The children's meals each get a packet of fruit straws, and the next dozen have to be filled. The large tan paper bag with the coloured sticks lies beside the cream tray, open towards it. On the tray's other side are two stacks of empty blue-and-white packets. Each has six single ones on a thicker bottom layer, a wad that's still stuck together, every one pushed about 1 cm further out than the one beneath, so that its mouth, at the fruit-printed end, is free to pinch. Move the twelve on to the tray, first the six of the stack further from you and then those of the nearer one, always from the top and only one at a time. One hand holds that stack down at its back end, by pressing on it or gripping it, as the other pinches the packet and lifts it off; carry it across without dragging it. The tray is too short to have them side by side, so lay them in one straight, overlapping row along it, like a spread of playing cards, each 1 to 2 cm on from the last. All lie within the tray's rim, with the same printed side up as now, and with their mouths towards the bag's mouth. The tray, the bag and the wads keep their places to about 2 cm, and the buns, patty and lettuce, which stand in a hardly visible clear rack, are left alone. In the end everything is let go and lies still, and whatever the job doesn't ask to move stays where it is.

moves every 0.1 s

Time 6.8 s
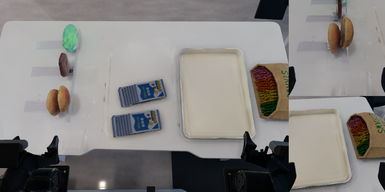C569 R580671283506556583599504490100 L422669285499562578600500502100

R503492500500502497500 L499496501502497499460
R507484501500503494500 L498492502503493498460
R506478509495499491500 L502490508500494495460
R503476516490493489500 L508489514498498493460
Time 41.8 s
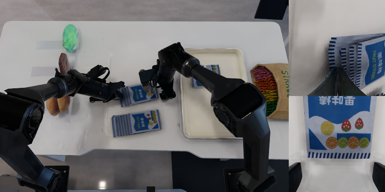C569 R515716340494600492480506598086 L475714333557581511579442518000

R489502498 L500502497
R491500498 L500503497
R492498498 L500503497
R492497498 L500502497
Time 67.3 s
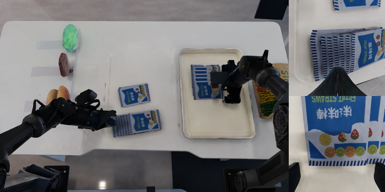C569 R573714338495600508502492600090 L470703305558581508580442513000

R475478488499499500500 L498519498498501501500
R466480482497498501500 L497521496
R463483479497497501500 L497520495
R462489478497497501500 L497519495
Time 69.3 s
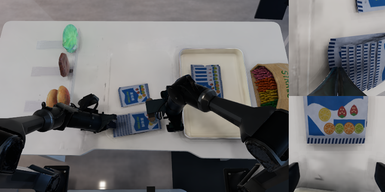C569 R520711311493600494488505599091 L469714305558581507580441512000

R484504495 L497505496
R486503497 L497504497
R487503498 L498504497
R488503498 L498504497
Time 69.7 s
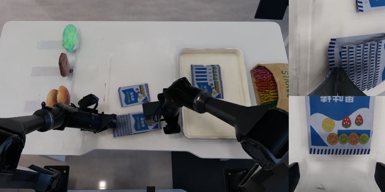C569 R517713309493600493487506599091 L469714305558581507580441512000

R489504498 L498504497
R489505497 L498504497
R491503498 L498504497
R493501498 L498504497
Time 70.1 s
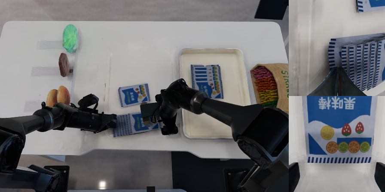C569 R516715309492600494487505599091 L469714305558581507580441512000

R495499498 L498504497
R495498498 L498504497
R495498498 L498504497
R496498498 L498504497
R497499499 L498504497
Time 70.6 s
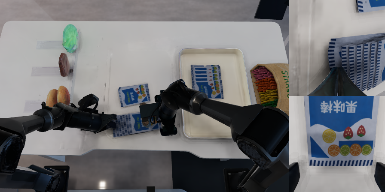C569 R515715309492599494488505599091 L469714305558581507580441512000

R498499500 L498504497
R499499501 L498504497
L498504497
L498504497
L498504497
L498504497
L498504497
L498504497
R498498503500500500495 L498504497
R497498505500499500495 L498504497
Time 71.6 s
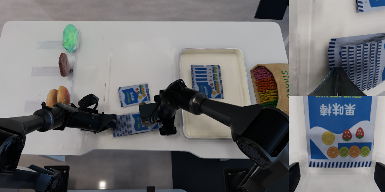C569 R514715309491599494488505599088 L469714305558581507580441512000

R498499504500499500490 L498504497
R500501500499499499490 L498504497
R502502499499499499490 L498504497
R502502498499499499490 L498504497
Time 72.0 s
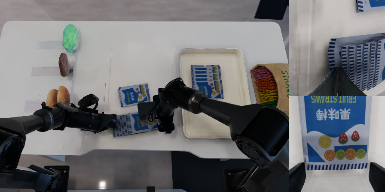C569 R513714310490599495488504599074 L469714305558581507580441512000

R502501498499499499490 L498504497
R503501498499499498490 L498504497
R504498499499500498490 L498504497
R504494500499500499495 L498504497
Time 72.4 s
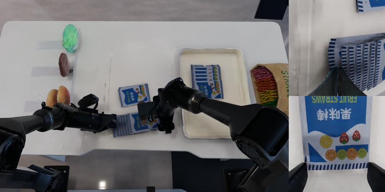C569 R513714310490599495487504599072 L469714305558581507580441512000

R511485503500500499495 L498504497
R517477507501501499495 L498504497
R526475512502502499505 L498504497
R533477514503502499500 L498504497
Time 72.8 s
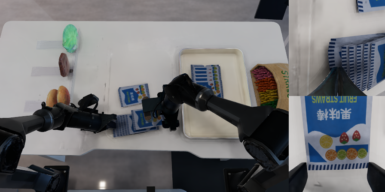C569 R517708312490599495489504599072 L469714305558581507580441512000

R538484516503502498500 L498504497
R542491515503502497500 L498504497
R544497514502502497500 L498504497
R545499513502502497500 L498504497
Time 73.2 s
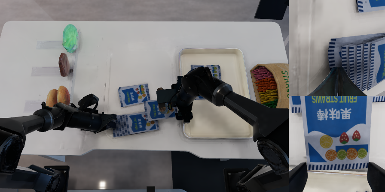C569 R529705318491600498493501600072 L469714305558581507580441512000

R544500514502501497500 L498504497
R543500514503501497500 L498504497
R543500514503501497500 L498504497
R543500514503502498500 L498504497
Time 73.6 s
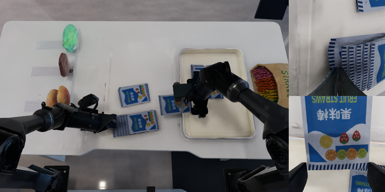C569 R542705322492600500496500600072 L469714305558581507580441512000

R543500515503502498500 L498504497
R542500516504502498500 L498504497
R541500516504502498500 L498504497
R541500516504501498500 L498504497
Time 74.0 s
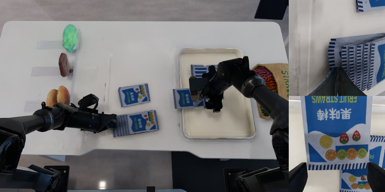C569 R555705327493600502499498600072 L469714305558581507580441512000

R541501515504501498500 L498504497
R540501515504501498500 L498504497
R536506514503502498500 L498504497
R530511512503501498500 L498504497
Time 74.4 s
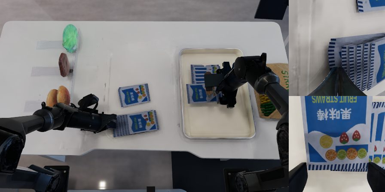C569 R566705331494600505501495600072 L469714305558581507580441512000

R523513510502501498500 L498504497
R517514508 L498504497
R513514504 L498504497
R510513502 L498504497
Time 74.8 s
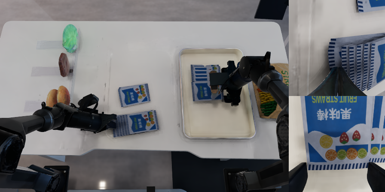C569 R571709334495600507502493600072 L469714305558581507580441512000

R508513500 L498504497
R507512499 L498504497
R506512498 L498504497
R505512498 L498504497
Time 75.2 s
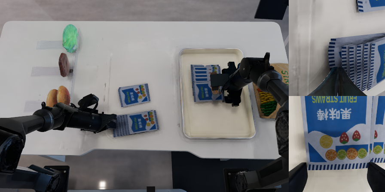C569 R572712335495600507501493600072 L469714305558581507580441512000

R505512498 L498504497
R504509498 L498504497
R503506498 L498504497
R503504497 L498504497
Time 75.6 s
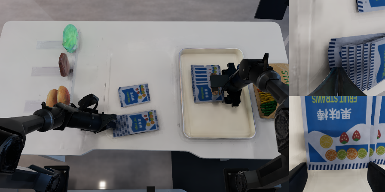C569 R573714335495600507501493600072 L469714305558581507580441512000

R503504497 L498504497
R503503497 L498504497
R502503497 L498504497
R502503498 L498504497
R502502498 L498504497
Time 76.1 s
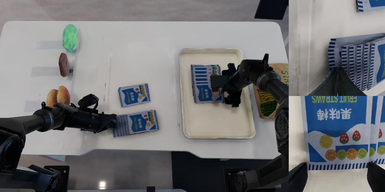C569 R573714335495600507501493600072 L469714305558581507580441512000

R501502498 L498504497
R501501498 L498504497
L498504497
L498504497
L498504497
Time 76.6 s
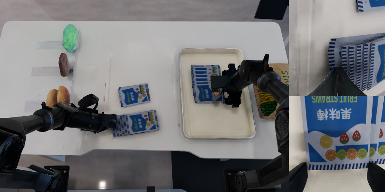C569 R573714335495600507501493600072 L469714305558581507580441512000

R497495498500500500515 L498504497
R494490497500500500515 L498504497
R483483493500499500510 L498504497
R473477490499498501500 L498504497
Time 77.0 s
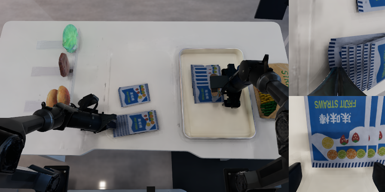C569 R571712333495600507502493600086 L469714305558581507580441512000

R464479486498497501500 L498504497
R461482485498497501500 L498504497
R459486486499497501500 L498504497
R458489486499497501500 L498504497
